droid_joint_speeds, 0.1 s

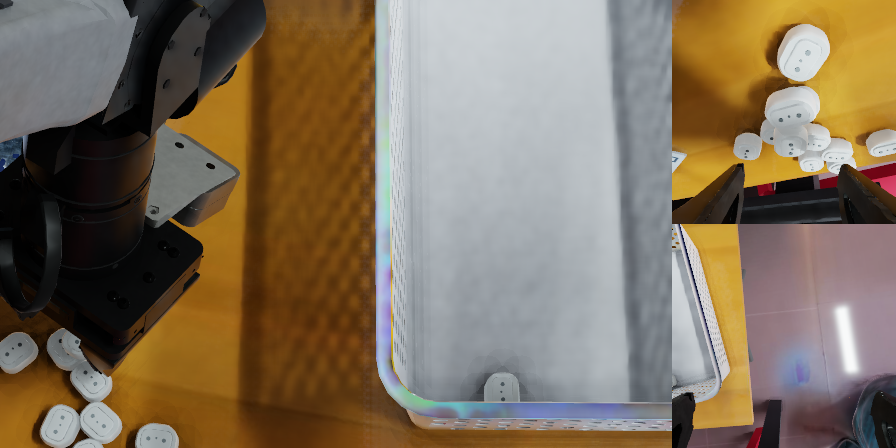R joints -12 75 90 -79 -6 -12, 273 -270 300, 45 1 -89, 2 -100 0, 90. L joints -15 96 52 -66 -1 4, 181 185 47, -32 11 -94, -32 -95 0, 48. Camera 25 -6 770, 33 10 -94, 29 -96 0

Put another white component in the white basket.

[0.00, 0.00, 0.00, 0.00, 0.00, 0.00, 0.00, 0.00, -0.03, -0.14, 0.19, 0.00, 0.01, 0.46]
